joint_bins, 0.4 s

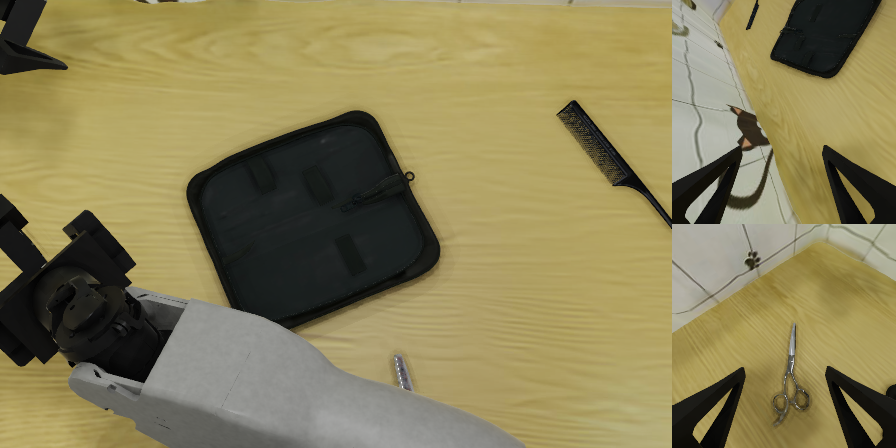R joints -25 -5 71 91 -48 -45 -32, 436 305 78, 47 54 -70, 74 -67 -2, 89. L joints 32 33 -19 -66 -11 -39 87, 668 280 138, 4 -69 -73, -75 46 -47, 89. Camera 161 18 1003, 33 1 -94, 3 -100 0

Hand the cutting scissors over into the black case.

122 129 131 108 128 142 148 128 128 128 128 128 128 128 128 255
